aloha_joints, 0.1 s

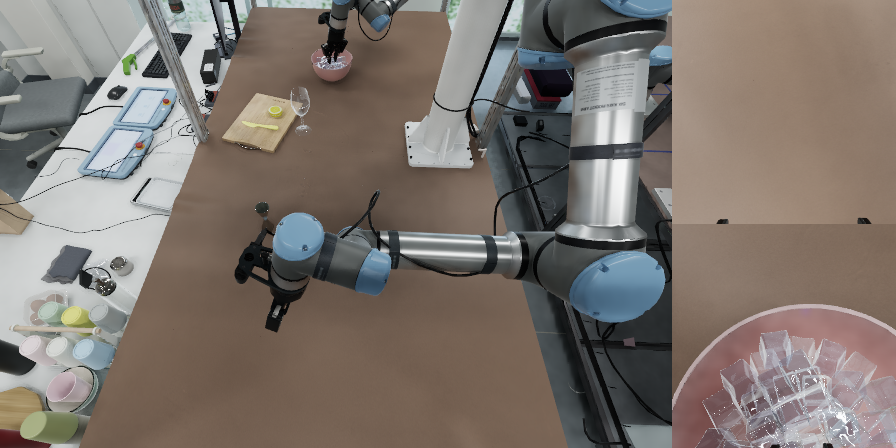R joints 45 -89 108 -73 109 108, 456 -470 94, 16 -10 -98, -79 -60 -7, 32. L joints -92 -85 -96 -106 -134 4, 505 823 262, 21 1 -98, -25 -97 -6, 88. Camera 373 1104 1015, 2 -56 -83, -100 -4 0
[-1.602, -1.486, -1.669, -1.848, -2.346, 0.073, 1.00, 0.788, -1.560, 1.890, -1.281, 1.894, 1.880, 0.37]

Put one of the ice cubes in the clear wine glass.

[-1.602, -1.486, -1.669, -1.848, -2.346, 0.073, 1.00, 0.788, -1.561, 1.891, -1.279, 1.894, 1.880, 0.34]
